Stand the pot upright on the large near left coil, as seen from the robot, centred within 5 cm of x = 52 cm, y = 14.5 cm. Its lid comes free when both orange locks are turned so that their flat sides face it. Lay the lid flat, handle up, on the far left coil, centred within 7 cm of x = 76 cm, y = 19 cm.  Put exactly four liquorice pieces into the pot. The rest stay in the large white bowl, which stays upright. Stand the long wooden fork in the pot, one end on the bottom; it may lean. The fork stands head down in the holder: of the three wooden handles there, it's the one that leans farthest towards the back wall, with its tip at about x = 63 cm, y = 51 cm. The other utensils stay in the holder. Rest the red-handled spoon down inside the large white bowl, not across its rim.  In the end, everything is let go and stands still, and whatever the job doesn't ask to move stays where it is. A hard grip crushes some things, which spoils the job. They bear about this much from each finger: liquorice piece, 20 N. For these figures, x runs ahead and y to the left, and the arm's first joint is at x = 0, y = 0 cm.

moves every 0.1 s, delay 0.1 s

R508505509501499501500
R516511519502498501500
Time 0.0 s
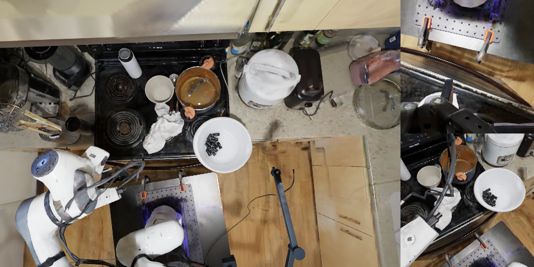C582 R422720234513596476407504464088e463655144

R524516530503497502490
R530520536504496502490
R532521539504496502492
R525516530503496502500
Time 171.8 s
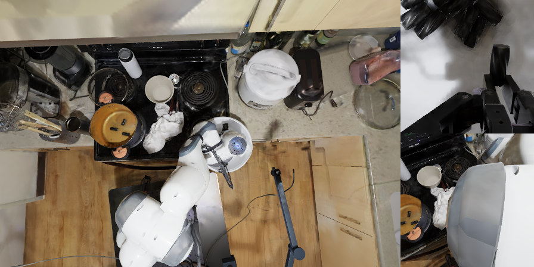C582 R531795288496597522487477597015e471655213

R502500502
R502500502
R502482502498500500500
R502465501495500499500
R494445501493499499500
R485429501492498500500
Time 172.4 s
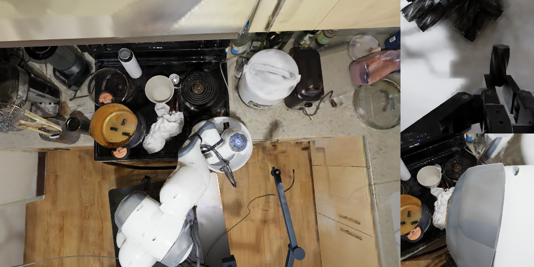C582 R532790289498599517484483597015e469654210

R469436501495493500500
R458450500497489500500
R452467498497487501500
R447482497498485501500
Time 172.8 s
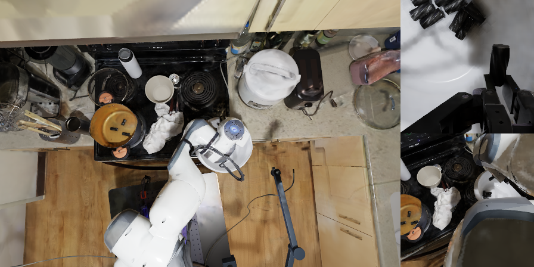C582 R524773292499599512473489596015e466650201

R445491497498484501500
R445495497499484500500
R445495497499483500500
R446494497500482500500
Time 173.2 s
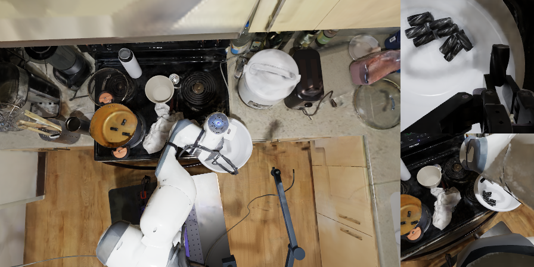C582 R510772295498600509458491590015e463649197

R448493497500482501500
R449493497500481501500
R449493497500481500500
R450493496500481500500
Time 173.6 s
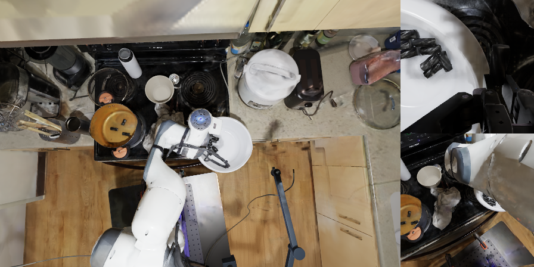C582 R495771297497600508442492581015e461648195

R449494496500481500500
R449494496500481500500
R451494496499481500500
R451493496499481500500
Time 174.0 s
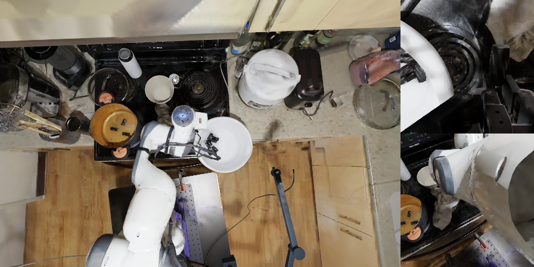C582 R481771299497600507428493569015e459648194

R451493496499481500500
R452493496499481500500
R452494497499481500500
R452494497499480500500
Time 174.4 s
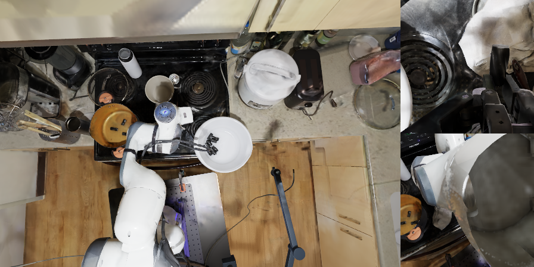C582 R466770301497600506416494554015e457647193

R454494498499481499500
R454493499499481499500
R454493501499481499500
R456493502499481499500
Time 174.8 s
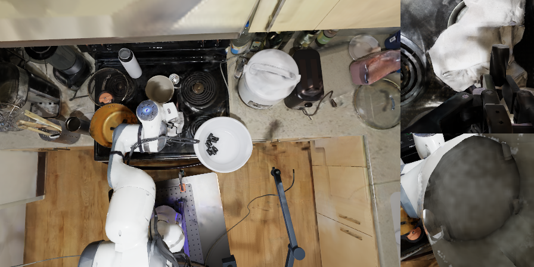C582 R451770302497600506407495537015e455647194

R456494503498481499500
R455495504498481499500
R456497506498481499500
R455498507498481499500
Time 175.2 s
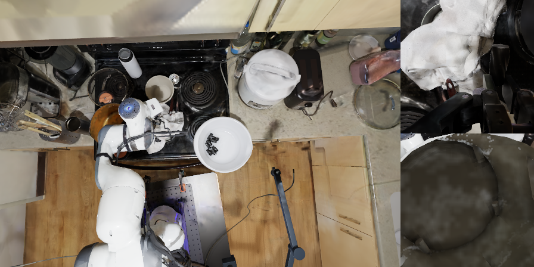C582 R437768303497600505402496519015e453648195

R455499507498481499500
R456498507498481499500
R455498507498481498500
R454498508497481498500
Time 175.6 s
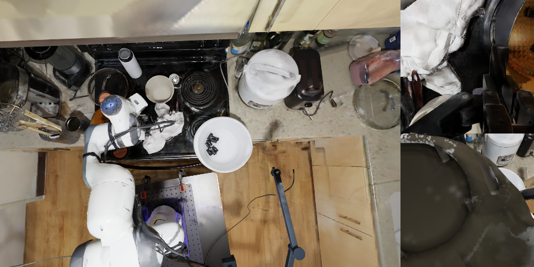C582 R423768305497600504400497500015e450649199

R455498508497482498500
R455498508498481498500
R455498509498481498500
R456498508498481498500
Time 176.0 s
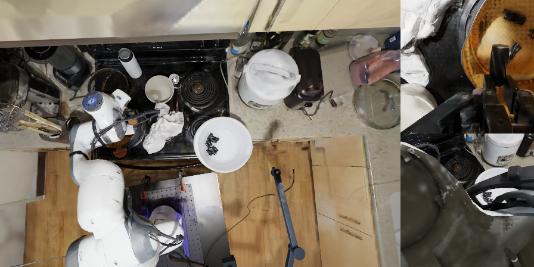C582 R409767307498600503402499482015e446650203

R455500509498481498500
R454503509498481498500
R455504509498481498500
R462517508498484499500
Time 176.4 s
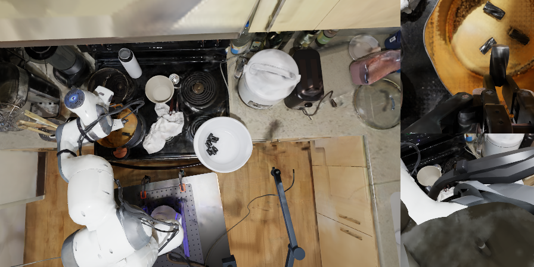C582 R395768308499600502407500464015e442652208

R469529507498487499500
R475538507498489499500
R483545508499492499500
R489548508500495500500
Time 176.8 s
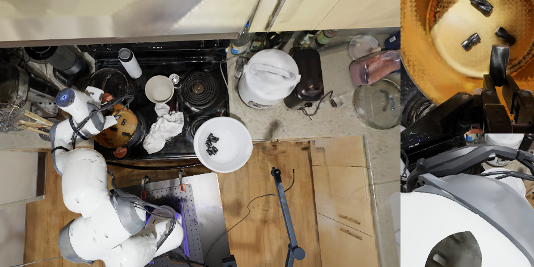C582 R388777309501600500411500453015e437656215

R493549507501497501500
R496536506
R497535505
R498535504
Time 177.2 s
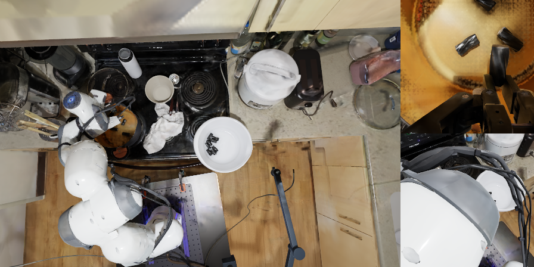C582 R386791309501600499412500452015e434661223

R499535504
R500534503
R500524503
R500519503
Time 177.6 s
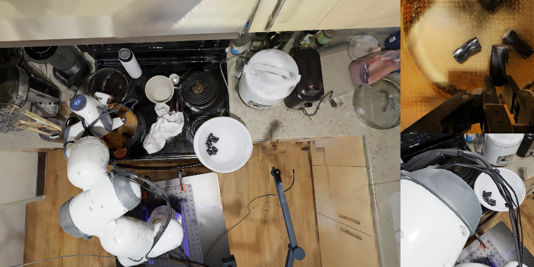C582 R386801310500600499412500452015e432665227

R500515504
R499513504
R499512504
R499511504
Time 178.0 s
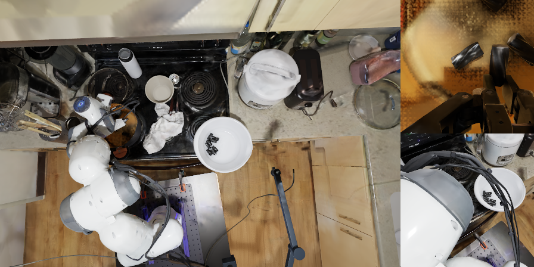C582 R386806309500600499412499452015e431667229

R499510504
R500509504
R499509505
R499508505
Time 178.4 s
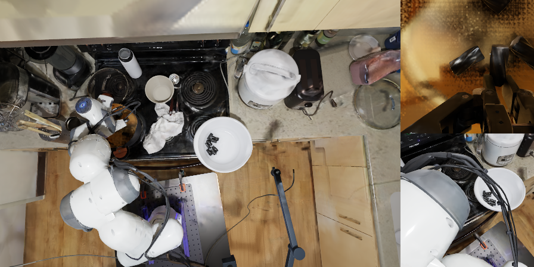C582 R386809309500600499412499452015e430668231

R499505505
R499502505
R499500505
R499499505
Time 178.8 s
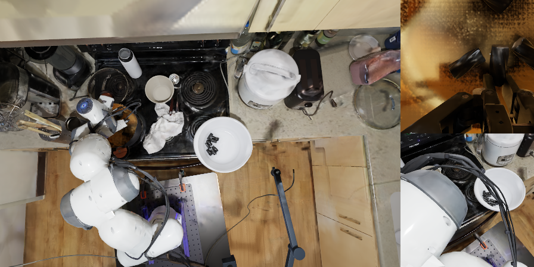C582 R386810310500600499412500452015e429669231

R500500504
hold
hold
hold
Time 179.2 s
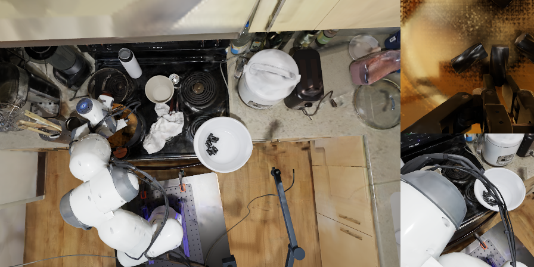C582 R386810311500600500413500451015e429669231

hold
hold
hold
R499500499500500500508
R499500499500500500508
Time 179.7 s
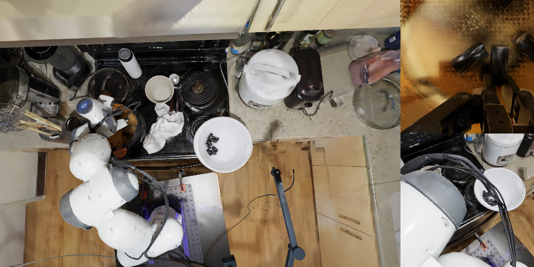C582 R386810311500600500413500451017e429669231

R500500499500500500506
R500500500
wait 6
R500484500
R500468500
R500446499
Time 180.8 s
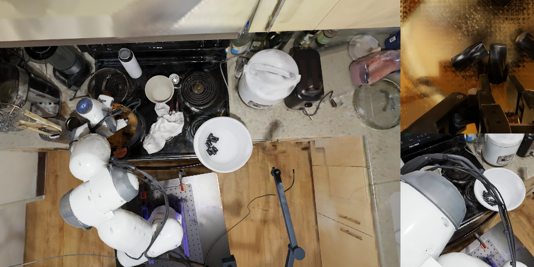C582 R385809312500600501413500451023e430668230

R502428495
R503417491
R504413489497500499500
R500414487497498501500
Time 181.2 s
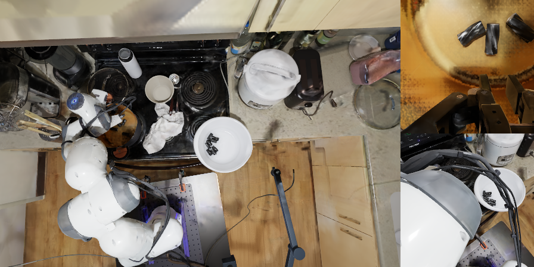C582 R385789314500600503413502451023e433662223

R495417487496496503500
R481426489496491506500
R470433491496487509500
R460449492496483511500
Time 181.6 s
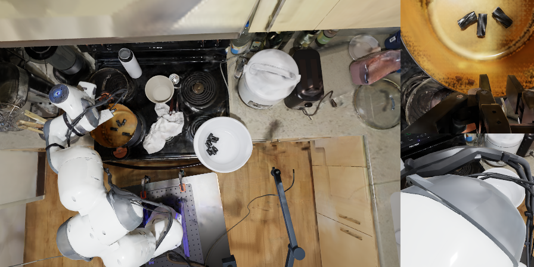C582 R381765314496600503417498445023e436656214

R456462493496482512500
R465476493496485510500
R464484495496484511506
R460488497496482512506
